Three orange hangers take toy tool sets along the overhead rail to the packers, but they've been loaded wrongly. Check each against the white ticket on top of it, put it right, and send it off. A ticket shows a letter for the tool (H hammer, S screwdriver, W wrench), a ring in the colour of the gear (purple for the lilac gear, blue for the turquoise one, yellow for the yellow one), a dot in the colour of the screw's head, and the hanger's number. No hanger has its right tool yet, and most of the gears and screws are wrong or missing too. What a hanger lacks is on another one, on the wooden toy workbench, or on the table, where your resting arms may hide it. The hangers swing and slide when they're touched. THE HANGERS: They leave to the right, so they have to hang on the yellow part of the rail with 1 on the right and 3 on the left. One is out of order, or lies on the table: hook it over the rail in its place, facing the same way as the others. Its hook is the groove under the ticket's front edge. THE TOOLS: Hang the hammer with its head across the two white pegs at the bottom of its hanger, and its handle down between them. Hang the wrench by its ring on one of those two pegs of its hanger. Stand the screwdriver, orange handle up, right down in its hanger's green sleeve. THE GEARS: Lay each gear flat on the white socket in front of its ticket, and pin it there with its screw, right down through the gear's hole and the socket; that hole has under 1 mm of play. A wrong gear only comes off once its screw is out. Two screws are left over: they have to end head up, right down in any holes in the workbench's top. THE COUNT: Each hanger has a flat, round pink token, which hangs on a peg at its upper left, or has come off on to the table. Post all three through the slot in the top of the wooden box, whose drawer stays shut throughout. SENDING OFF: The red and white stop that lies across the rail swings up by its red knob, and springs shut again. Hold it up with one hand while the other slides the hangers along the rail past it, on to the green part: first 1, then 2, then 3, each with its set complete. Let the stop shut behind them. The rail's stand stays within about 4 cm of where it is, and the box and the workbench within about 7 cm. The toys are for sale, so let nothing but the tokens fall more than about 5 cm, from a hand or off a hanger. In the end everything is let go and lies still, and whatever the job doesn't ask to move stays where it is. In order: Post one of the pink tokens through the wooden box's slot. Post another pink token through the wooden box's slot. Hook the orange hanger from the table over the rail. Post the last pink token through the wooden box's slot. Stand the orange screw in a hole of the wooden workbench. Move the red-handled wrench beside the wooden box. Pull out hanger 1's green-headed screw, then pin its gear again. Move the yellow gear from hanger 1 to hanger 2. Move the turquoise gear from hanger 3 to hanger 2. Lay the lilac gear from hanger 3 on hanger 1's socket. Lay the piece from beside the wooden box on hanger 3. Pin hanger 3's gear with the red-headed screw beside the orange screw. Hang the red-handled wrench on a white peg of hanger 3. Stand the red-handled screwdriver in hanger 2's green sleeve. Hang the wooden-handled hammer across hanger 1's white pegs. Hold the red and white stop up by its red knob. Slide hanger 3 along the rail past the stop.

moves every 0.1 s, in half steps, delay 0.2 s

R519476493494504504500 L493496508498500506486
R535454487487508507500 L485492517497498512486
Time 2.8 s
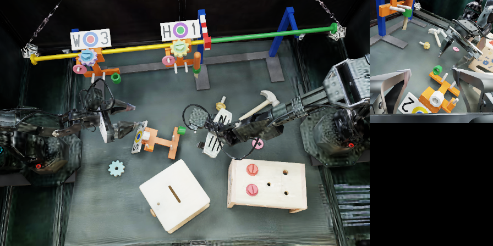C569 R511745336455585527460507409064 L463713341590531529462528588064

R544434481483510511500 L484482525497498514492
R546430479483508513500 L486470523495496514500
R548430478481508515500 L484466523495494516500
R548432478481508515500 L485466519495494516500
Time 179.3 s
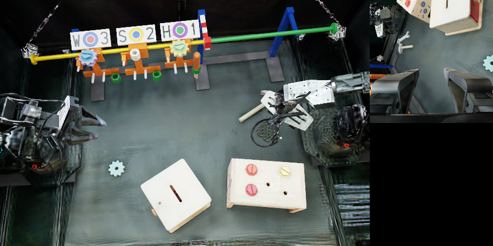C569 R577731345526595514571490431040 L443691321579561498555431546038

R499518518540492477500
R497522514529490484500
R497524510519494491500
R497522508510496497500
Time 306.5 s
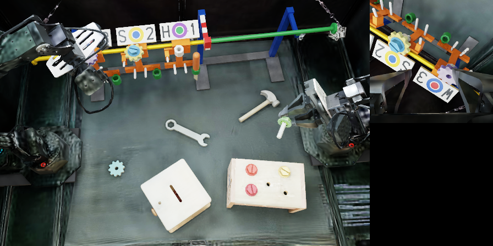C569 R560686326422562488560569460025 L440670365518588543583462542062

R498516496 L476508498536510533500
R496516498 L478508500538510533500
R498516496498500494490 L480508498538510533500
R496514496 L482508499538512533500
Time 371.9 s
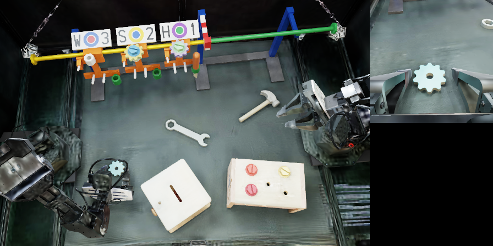C569 R560688326423563487562568460037 L441749312508544589400500509061

R498504498 L496518506
R498504496 L496516506
R498504498 L496518504
R498504498 L500500500500500500500
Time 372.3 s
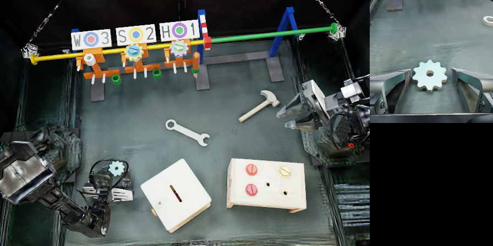C569 R560688326423563487562567460037 L441751312508544589400500509061

R498504496 L500500500
R498504498
R498504498
R498504496
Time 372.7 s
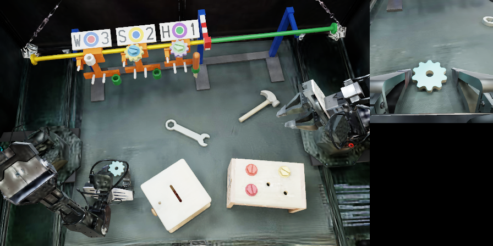C569 R560688326423563487562568460037 L441751312509543590400500509061

R498504498
R498504498 L500502500500500500460
R498504498 L500502500500500500460
R498504498 L500502500500500500460
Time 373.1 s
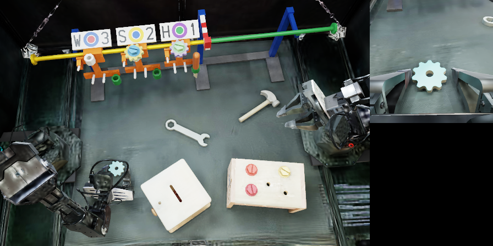C569 R560688326423563487562567460037 L441751312509544590400501510050

R498504498 L498500500500500500460
R498504498 L498502500500500500460
R498504498
R498504496
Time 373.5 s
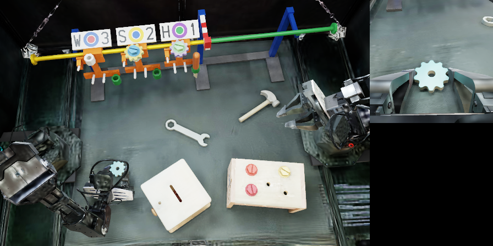C569 R560688326423563487562568460037 L441751312509544590400501510050

R498502498
R498504498
R498504498
R498504498
R498504496
R498504496
R498504496
R498504496
R498504496
R498504496
R498504496
R498504498
R498504498
R498504496
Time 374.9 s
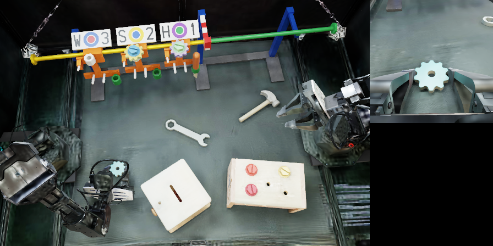C569 R560688326423563487562567460037 L441751312509544590400501510050

R498504498
R498504498
R498504498
R498504496
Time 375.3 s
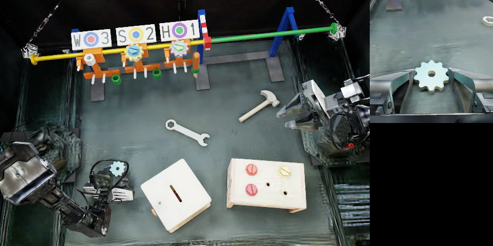C569 R560688326423563487562567460037 L441751312509544590400501510050

R498504498
R498504498
R498504498
R498502496
R498502498
R498502498 L500482500
R498502496 L500462500
R498502498 L500442500
R498502498 L500432504
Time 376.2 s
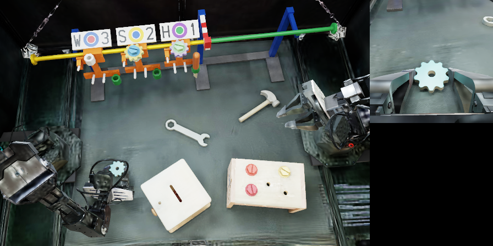C569 R560688326423563487562567460037 L441749312508544589400500509050

R498502498 L504412526500498500490
R498504498 L506396551498496502490
R498504496 L508388575498494502490
R498502498 L506390585500492502490
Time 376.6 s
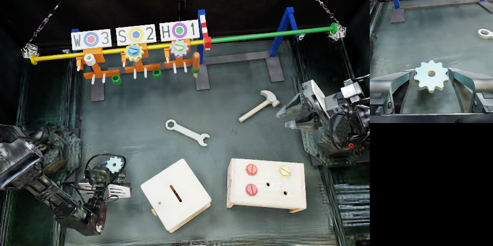C569 R560688326423563487562567460037 L441736315508545589400499509050

R498504498 L506392587500494500490
R498502496 L504392587
R498504498 L502392586502494498490
R498506498 L502392586502494498490
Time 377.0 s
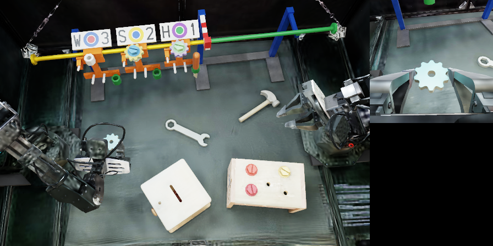C569 R560688326423563487562567460037 L442718329504547588400497506050

R498502496 L497392588500494496490
R498504496 L500390586500494494490
R498504498 L496388584503496492490
R498502498 L492386584505496492490
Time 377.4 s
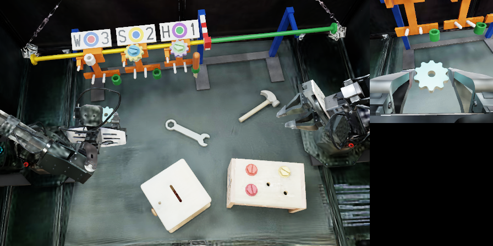C569 R560688326423563487562567460037 L440701344501548588400496504050

R498504498 L488386585505496490490
R498504496 L483388587505496490490
R498504498 L479392591505496492490
R498504498 L475394594505496492490
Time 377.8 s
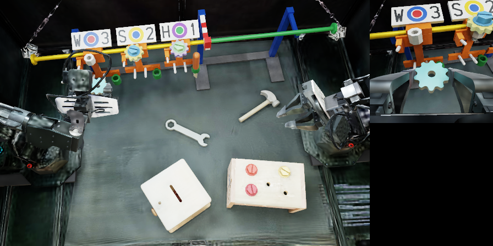C569 R560688326423563487562567460037 L437684359501548588400498502050

R496502498 L481432571502496494490
R498502496 L489466545504498494490
R498504496 L498486524
R498502498 L500492520
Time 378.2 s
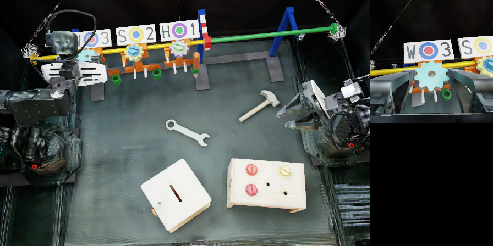C569 R560688326423563487562567460037 L433674371500548588400500500050

R498504496 L497498520
R498504496 L495498520
R498506496 L497498520
R498504496 L497496516
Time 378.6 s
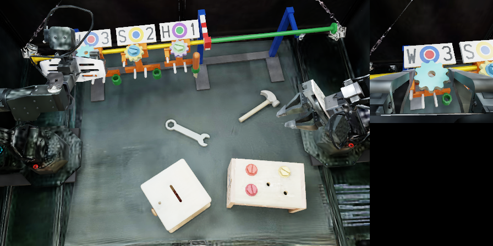C569 R560688326423563487562567460037 L432674373501548588400502501050

R498502496 L499492510
R498504496 L502492506
R498502496 L504492506
R498504498 L504492506
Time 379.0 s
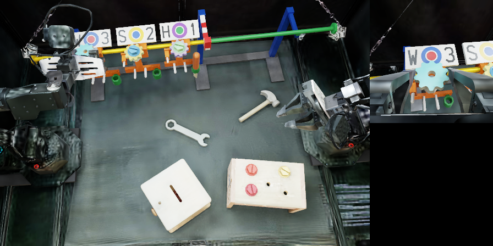C569 R560688326423563487562567460037 L432675374502548588400502501050

R498504496 L502490506
R498502496 L502490506
R498504498 L502490506
R498504496 L504490506
R498504498 L504490506
R498504498 L504490506
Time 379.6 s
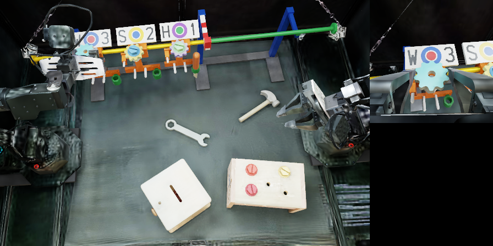C569 R560688326423563487562567460037 L432675374502548588400502501050

R498504496 L502490506
R498504498 L502490506
L502490506
R498504498 L502492506
R498504498 L504490506
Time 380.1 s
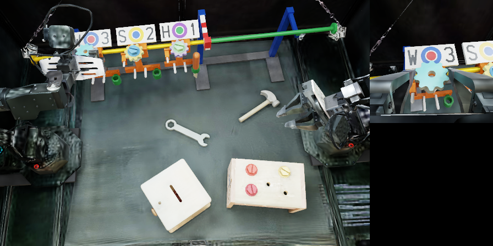C569 R560688326423563487562567460037 L432675374502548588400502501050

R498506496 L502492506
R498504498 L502492506
R498504498 L502490506
R498504496 L502490506
R498504498 L502490506
R498504498 L502490506
R498502498 L502492506
R498502498 L502492506
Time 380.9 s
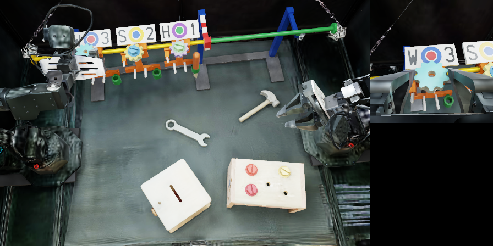C569 R560688326423563487562567460037 L432675374502548588400502501050

R498504498 L502490506
R498504498 L502490506
R498504498 L504492506
R498504498 L502492506
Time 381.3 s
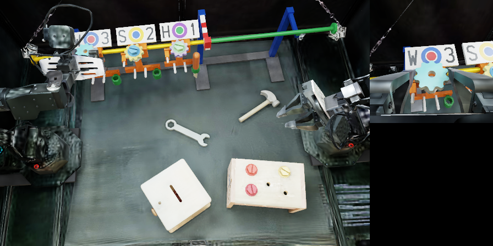C569 R560688326423563487562567460037 L432675374502547588400502501050

R498502500 L502492504
R498504498 L504494504
R498504498 L504494504
R498504498 L504502502500496502490
R498502498 L506506502498496504490
R498504498 L506510502496496502490
R498504498 L506510502496494502490
R498504498 L506510502496494502490
R498502498 L506510502496496502490
